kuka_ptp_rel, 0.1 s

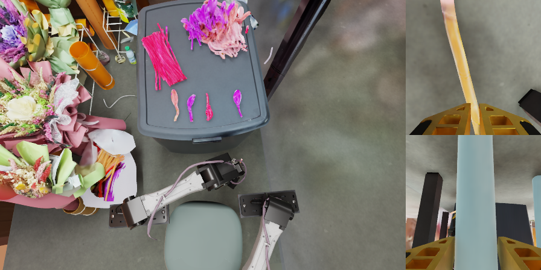R joints 154 197 139 -80 15 -17, -235 -70 -288, 75 -9 -65, 6 100 -6, 35. L joints -68 186 95 20 7 -30, 138 -164 -378, 1 -35 -94, -64 -72 26, 5. Camera 2 -2 822, 32 -2 -95, -8 -100 -1

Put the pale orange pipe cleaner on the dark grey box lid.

R: GRIP(0.0)
L: PTP_REL {A1 0.04, A2 -2.04, A3 -1.42, A4 -0.37, A5 -0.05, A6 0.20}
L: GRIP(0.0)
